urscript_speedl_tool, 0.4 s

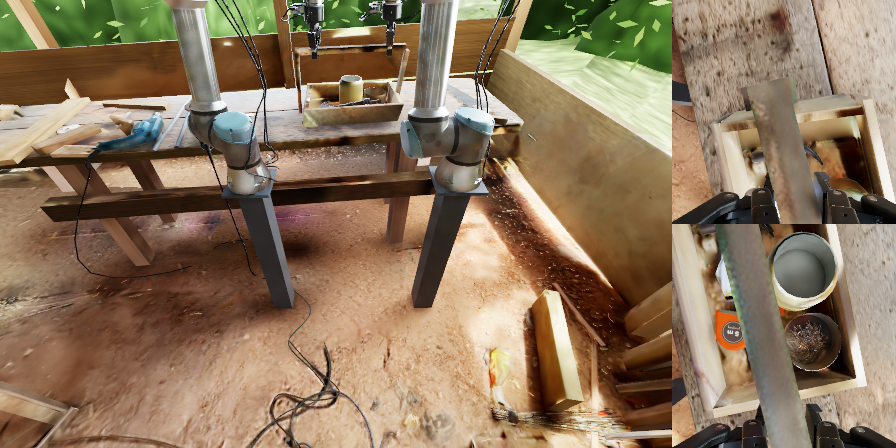R 214 337 1404, 3 100 5, 17 -6 98, 35. L -97 330 1371, -4 100 1, 16 -1 99, 34. Camera 1397, -3 69 72, 100 4 0

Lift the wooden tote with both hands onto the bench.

speedl(in_tool([0.000, 0.000, 0.016, 0.03, -0.02, 0.00]), a=5) # right
rq_move(255) # right
speedl(in_tool([-0.002, 0.001, 0.019, 0.02, -0.03, -0.01]), a=5) # left
rq_move(255) # left
